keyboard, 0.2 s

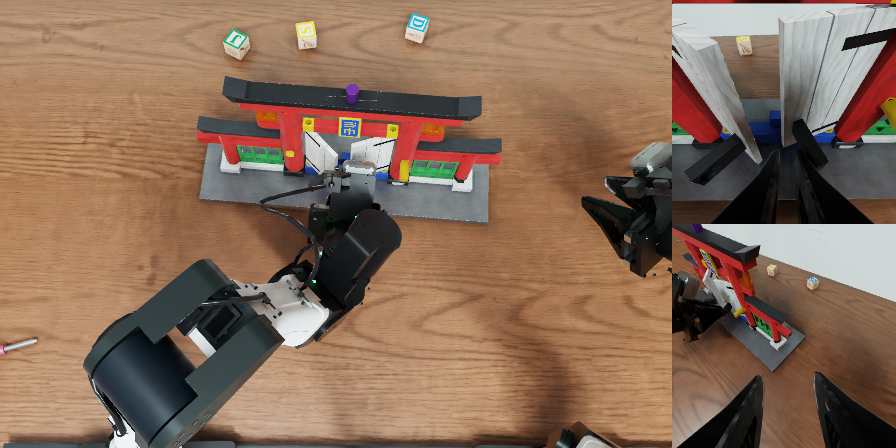R 317 667 274, -55 50 67, 77 0 63, 38. L 33 818 343, 9 45 89, 99 1 -10, 14. Camera 885, 1 94 33, 100 -1 0

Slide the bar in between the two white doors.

L> s1 z16
